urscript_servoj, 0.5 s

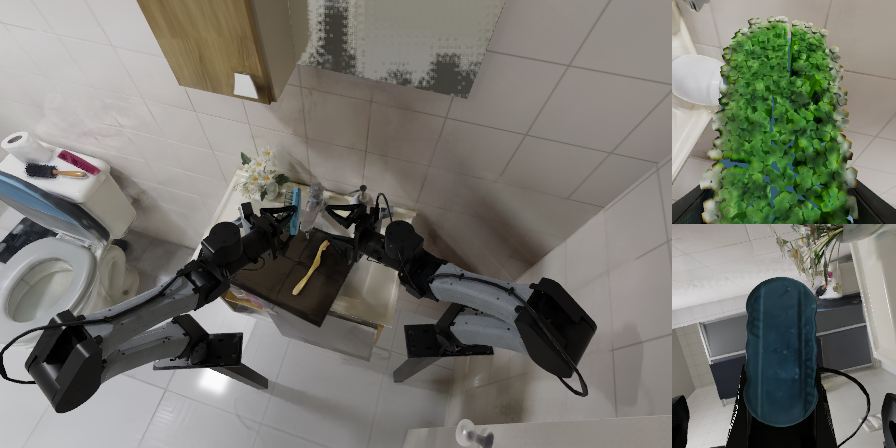R joints 47 62 21 33 -8 100, 230 -32 222, 57 81 -12, -23 2 -97, 97. L joints -43 58 23 24 5 -98, 247 59 221, 65 -73 -19, 25 -3 97, 59. Camera -170 -29 965, 47 -1 -88, -4 -100 -1
servoj([0.8130, 1.0835, 0.3744, 0.5812, -0.1450, 1.7528]) # right
rq_move(4) # right
servoj([-0.7531, 1.0040, 0.4017, 0.4159, 0.0918, -1.7162]) # left
rq_move(103) # left

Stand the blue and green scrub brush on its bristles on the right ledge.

servoj([0.8199, 1.2682, 0.4730, 0.6503, -0.1500, 1.7623]) # right
rq_move(1) # right
servoj([-0.7535, 1.0040, 0.4017, 0.4159, 0.0908, -1.7166]) # left
rq_move(208) # left
